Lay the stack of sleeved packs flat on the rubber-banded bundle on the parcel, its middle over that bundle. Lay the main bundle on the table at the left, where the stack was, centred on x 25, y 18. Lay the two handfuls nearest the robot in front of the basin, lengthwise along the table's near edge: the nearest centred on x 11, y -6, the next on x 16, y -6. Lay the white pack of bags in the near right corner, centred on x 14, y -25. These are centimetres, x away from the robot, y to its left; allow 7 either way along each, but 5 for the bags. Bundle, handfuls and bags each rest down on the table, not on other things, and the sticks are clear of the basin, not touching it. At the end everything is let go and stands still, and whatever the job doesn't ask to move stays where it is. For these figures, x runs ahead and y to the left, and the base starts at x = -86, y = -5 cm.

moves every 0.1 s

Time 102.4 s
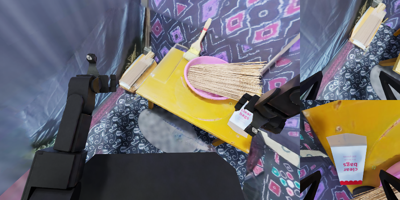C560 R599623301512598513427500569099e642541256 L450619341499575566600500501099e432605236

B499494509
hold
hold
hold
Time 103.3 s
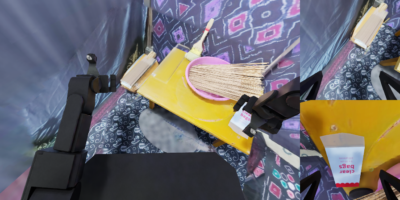C560 R600627302511598515426498567099e642541256 L451619341499575566600500501099e432605237

R508518496
R506516495
R503513498
R501514497
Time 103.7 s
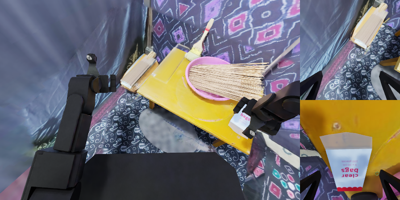C560 R603631301512598514426499568099e641541257 L451619341499575566600500501099e432605237

R499514497
R499511496e498501505
R500510496e498501505
R501508499
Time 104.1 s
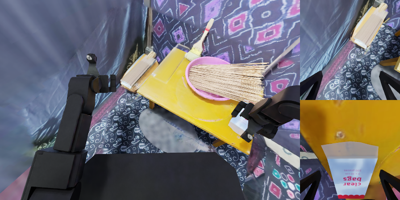C560 R602635299512599512426500567099e641542258 L451619341499575566600500501099e432605237

R501506505
R499505503
R498503502
R498502502
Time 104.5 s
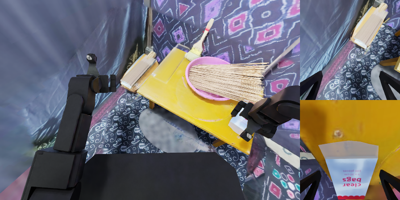C560 R602636300511599512426500568099e641543258 L451619341499575566600500501099e432605237

R499502501
R498502502
R499502502
R499502501
R499502502
R499502502
R499502502
R499502502
R499502502
R499501502
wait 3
R499503501
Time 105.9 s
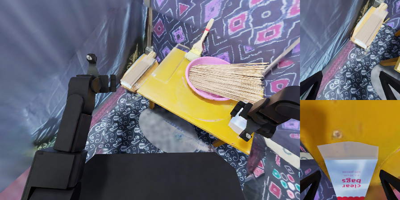C560 R602636300512599513426500568099e640543258 L451619341499575566600500501099e432605237

R499506501
R499508499
R501509497
R501509496
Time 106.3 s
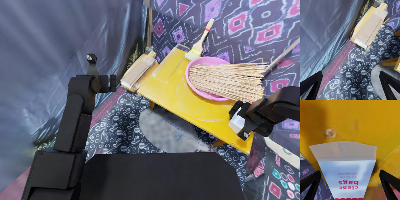C560 R602638302511598514426499567099e640544259 L451619341499575566600500501099e432605237

R501508495
R500506494
R500505493
R500504493
R500504493
R500504493
R500504493
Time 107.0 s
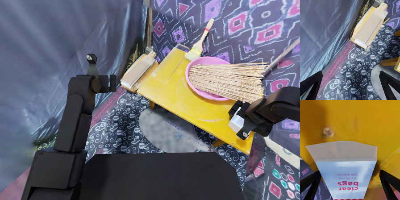C560 R602639302512598514426499567099e639545260 L451619341499575566600500501099e432605237

R500504493
R500503495
R500502497
R500502497
R500502497
R500502497
R500502497
R500502497
R500502497
R500502497
R500502497
R500502497
R500502497499500500495
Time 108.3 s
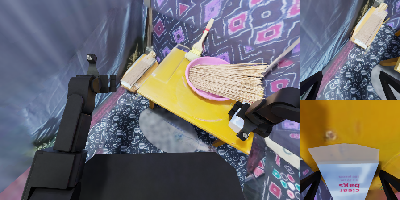C560 R602639301512598514426500567098e639545259 L451619341499575566600500501099e432605237

R500502497499500500495
R500502497499500500492
R499501498500500501492
R499501498500500501492
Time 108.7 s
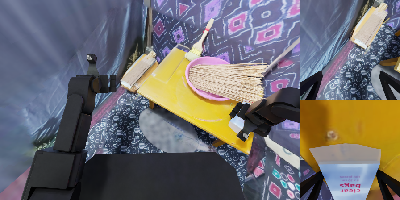C560 R603639301512598513426500568088e639545259 L451619341499575566600500501099e432605237

R499501498500500500492
R499501498500500501492
R498502497499500501492
R499501498500500500492
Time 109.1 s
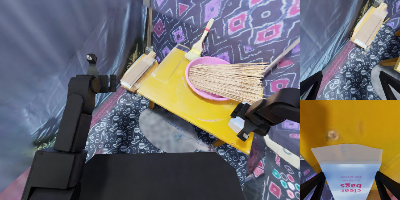C560 R603639301512598513426500568082e639545259 L451619341499575566600500501099e432605237

R499501498500500501495
R498502497499500501495
R499498498500500501506
R499495498
R499487498
